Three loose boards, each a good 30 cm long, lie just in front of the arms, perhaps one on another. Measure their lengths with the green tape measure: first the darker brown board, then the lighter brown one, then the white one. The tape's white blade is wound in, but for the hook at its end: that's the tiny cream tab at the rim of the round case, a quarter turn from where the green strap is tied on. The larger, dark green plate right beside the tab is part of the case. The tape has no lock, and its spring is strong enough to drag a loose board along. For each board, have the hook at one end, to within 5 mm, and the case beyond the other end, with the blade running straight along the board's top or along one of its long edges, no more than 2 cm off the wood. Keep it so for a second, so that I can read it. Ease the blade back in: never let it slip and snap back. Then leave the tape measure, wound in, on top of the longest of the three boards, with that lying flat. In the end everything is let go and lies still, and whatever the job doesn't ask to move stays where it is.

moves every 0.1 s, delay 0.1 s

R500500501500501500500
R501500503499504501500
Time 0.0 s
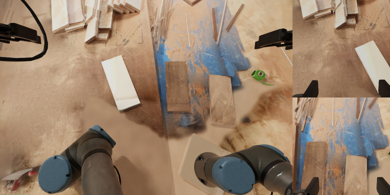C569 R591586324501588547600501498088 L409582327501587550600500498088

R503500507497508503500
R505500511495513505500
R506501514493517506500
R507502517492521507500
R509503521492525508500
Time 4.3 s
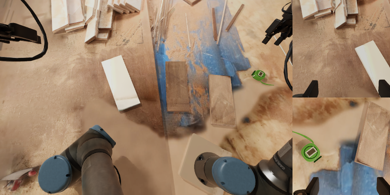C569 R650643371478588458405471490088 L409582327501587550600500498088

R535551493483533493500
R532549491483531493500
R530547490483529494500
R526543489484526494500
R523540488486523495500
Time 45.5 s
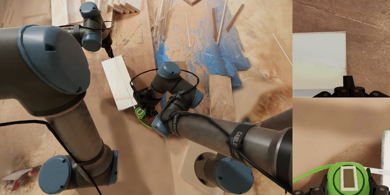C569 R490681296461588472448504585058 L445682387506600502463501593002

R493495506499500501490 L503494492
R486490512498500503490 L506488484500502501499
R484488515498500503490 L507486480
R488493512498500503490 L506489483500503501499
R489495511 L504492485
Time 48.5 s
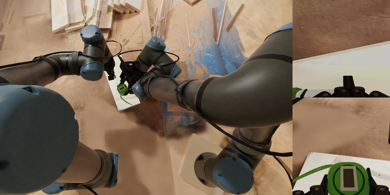C569 R464677328442573465449501586058 L451678348503600500480501598002

R494507515499501502490 L501504482
R494507514 L501504483
R496507513 L502504486
R498507510 L502505490
R500507507 L502505492
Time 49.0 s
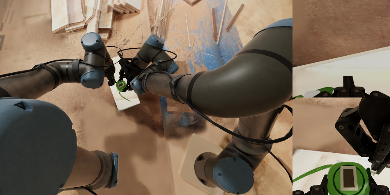C569 R462680334440572465450500587058 L452679341502600500482500598002

R500506505 L501504493
R500504504 L501502495500501500514
R500503502 L501501498500501500511
R500502501 L501500499500501500511
R500503501
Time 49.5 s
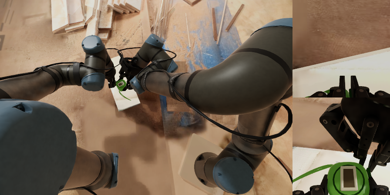C569 R461681335440572465450500587058 L452681339502600500483500598013

R500503501
R500503501
hold
hold
hold
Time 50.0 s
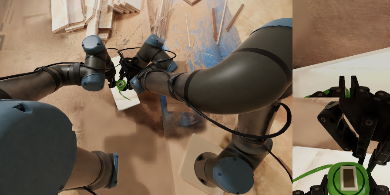C569 R461681335440572465450500587058 L452681339502600500483500599013

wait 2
R500500500500500500530 L498498499
R500500500500500501530 L497496499
R502496501500500501530 L494494499
R504493502500500500522 L493493499
R509485504500500499510 L488486499
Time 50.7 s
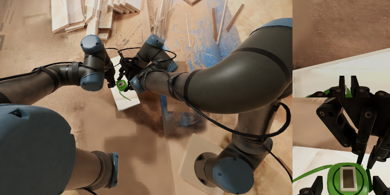C569 R462681336440572465450500587083 L451679339502600500483500599013

R512476508 L484479498
R519463512 L475467497
R523455515 L470461496
R525451515 L467457495
R523454515 L469460496
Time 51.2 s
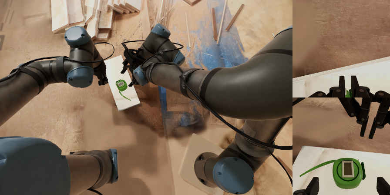C569 R469669340440572465450501587088 L442667337502600500483500599013

R514471509 L480475498
R506485505 L490489500
R500497500
R500497500
R500497500
R500497500
R500498500
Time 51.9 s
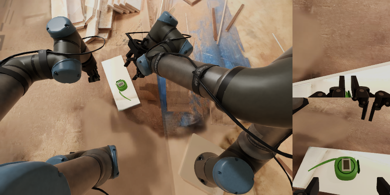C569 R474660343440572465450501587088 L436659336502600500483500599013

hold
hold
hold
hold
hold
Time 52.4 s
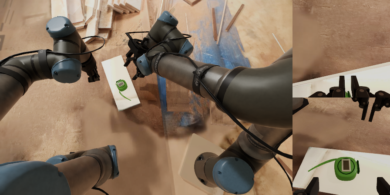C569 R474660343440572465450500587088 L436659336502600500483500599013

hold
hold
hold
hold
hold
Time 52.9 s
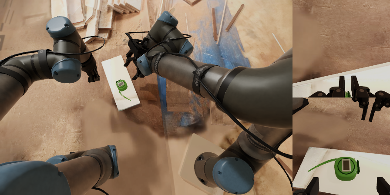C569 R474660343440572465450500587088 L436659336502600500483500599013

hold
hold
hold
hold
hold
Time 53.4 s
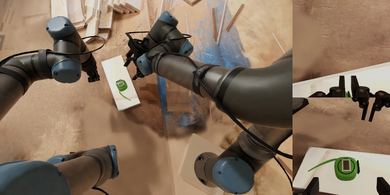C569 R474660343440572465450500587088 L436659336502600500483500599013

done
